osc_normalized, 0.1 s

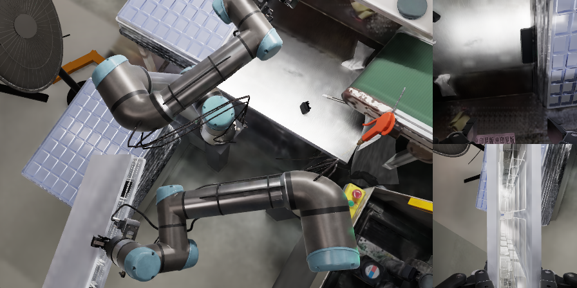R -565 206 318, -23 51 -83, 34 -76 -56, 50. L 382 292 437, 49 1 -87, -1 100 1, 88. Camera -326 -33 1478, 18 15 -97, 64 -77 0

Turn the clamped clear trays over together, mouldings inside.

[0.002, 0.001, -0.001, 0.000, 0.001, -0.004, 0.79, 0.000, 0.000, 0.000, 0.000, 0.000, 0.000, -1.00]
